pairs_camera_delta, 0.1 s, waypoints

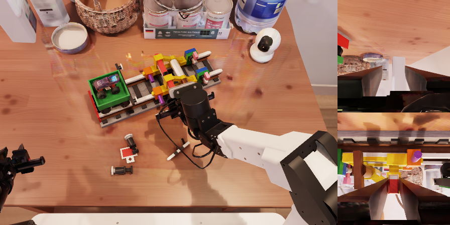R 19 -53 802, -34 -49 80, -92 34 -18, 14. L -367 89 651, -20 -45 87, -97 19 -13, 34. Camera 784, 3 -44 -90

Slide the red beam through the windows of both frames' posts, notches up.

R: position x=-6 y=-12 z=+5 rotation rx=+0.2 ry=-0.4 rz=-0.3 grip=-14 | L: position x=-1 y=+0 z=+0 rotation rx=-0.2 ry=-0.1 rz=+0.5 grip=-1
